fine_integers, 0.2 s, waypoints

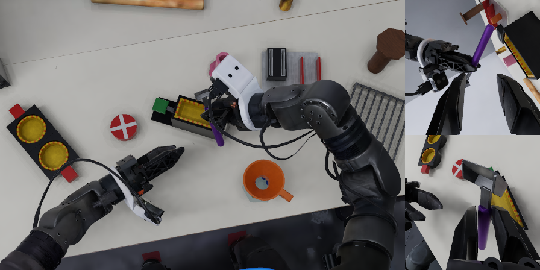R 342 -29 133, 31 66 -69, 65 -67 -35, 13. L 289 44 120, 39 -92 -10, 43 28 -86, 34. Camera 77 36 958, 26 -5 -96, -20 -98 0
34214,-2863,13315,-23327,-7587,-7273,1279,28925,4416,11991,1245,19676,-15934,3385

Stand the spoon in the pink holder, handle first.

33822,-3804,14915,-22541,-5591,-16459,0,28957,4522,11910,1245,19800,-15963,3372
